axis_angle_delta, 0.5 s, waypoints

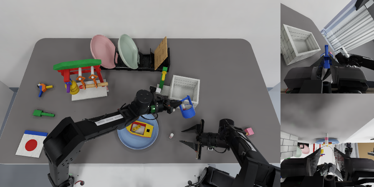R 187 -209 71, 22 84 -50, -97 26 1, 41. L 308 -178 176, 26 -94 -22, -56 -33 76, 14. Camera -3 -9 880, 45 -1 -89, 0 -100 1

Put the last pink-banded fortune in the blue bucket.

right position: 1.4 4.3 -2.5; rotation: -0.46 -0.32 0.83 0.2; gripper: 4.2
left position: 0.0 0.0 0.0; gripper: 0.0
